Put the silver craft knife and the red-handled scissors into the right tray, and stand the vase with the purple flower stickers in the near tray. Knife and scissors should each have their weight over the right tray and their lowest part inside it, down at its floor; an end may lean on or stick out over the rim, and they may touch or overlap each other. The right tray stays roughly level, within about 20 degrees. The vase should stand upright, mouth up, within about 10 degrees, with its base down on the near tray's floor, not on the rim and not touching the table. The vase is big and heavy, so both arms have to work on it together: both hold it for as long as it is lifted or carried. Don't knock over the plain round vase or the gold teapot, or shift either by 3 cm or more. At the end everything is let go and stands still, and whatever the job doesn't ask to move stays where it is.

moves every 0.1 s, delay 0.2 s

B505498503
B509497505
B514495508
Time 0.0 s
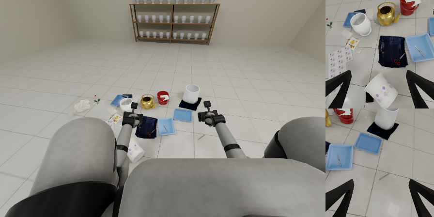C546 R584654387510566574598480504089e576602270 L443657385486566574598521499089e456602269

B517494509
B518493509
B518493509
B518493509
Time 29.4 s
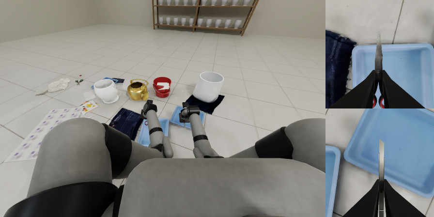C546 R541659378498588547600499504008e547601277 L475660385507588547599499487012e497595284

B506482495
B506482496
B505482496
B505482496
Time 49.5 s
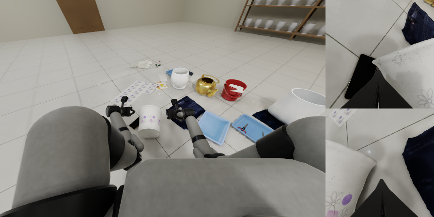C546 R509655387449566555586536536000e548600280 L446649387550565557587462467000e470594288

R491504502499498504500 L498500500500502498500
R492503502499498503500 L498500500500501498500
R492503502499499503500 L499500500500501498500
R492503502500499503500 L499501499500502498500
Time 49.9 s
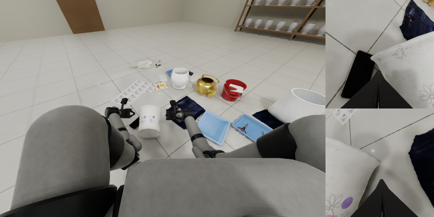C546 R506658387445565553584540538000e548598282 L446651386554564555584458466000e468593288

R493503502500498503500 L498501499
R495501501 L497499501
R498498502 L498497502
R498498502 L498497502
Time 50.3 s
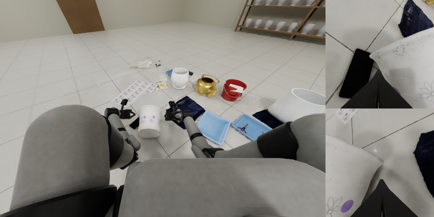C546 R504660387443564552582542538000e547597283 L446652385556564553583456465000e467593288

R497498501 L498497502
R497498502 L498497502
L498498502
hold
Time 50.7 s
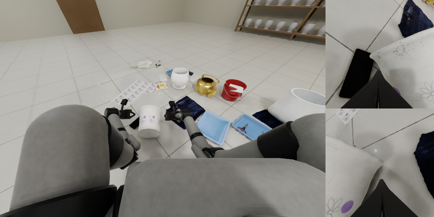C546 R503659388442564551582543539000e547597284 L446652385556563553583456465000e467593288

hold
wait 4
R494502499 L506510500500501498500
R489503499 L510518500
R490503499 L507516498
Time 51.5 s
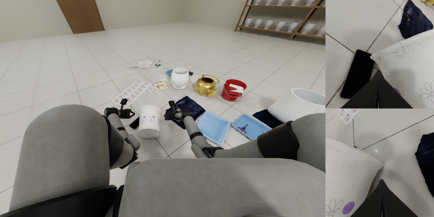C546 R503659388442563551581543539000e547597284 L446652386557563553582456464000e466592289

R493503500 L506512500500500499500
R494503501 L507511501
R493503500 L507513500499501499500
R496502501 L504508500
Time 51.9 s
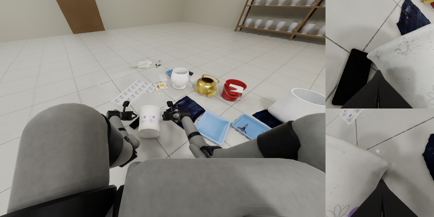C546 R499660387441562551580545539000e545596285 L449658385559561553581454463000e466591290

R497501501 L503502502
R496501500 L505499502
R495501500 L507500501
R493501499 L509503499
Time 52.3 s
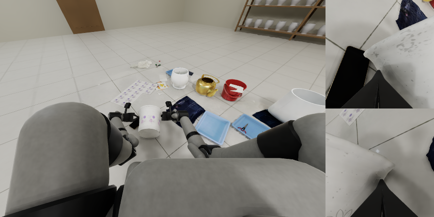C546 R497660388441562551581545539000e544595285 L451660385560560552580453462000e465591290

R491501499 L511508495
R490501498 L513508496
R491500498 L513508497
R492500498 L513507497
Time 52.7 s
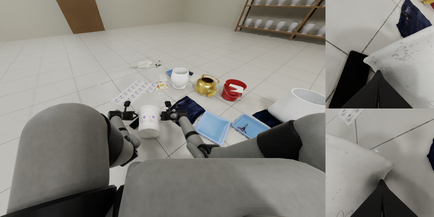C546 R496660388443563552582543538000e543595286 L450658386558561554581455463000e467591290

R493500497 L513507497
R493500497 L513507497
R493500497 L513507497
R493500497 L513507497
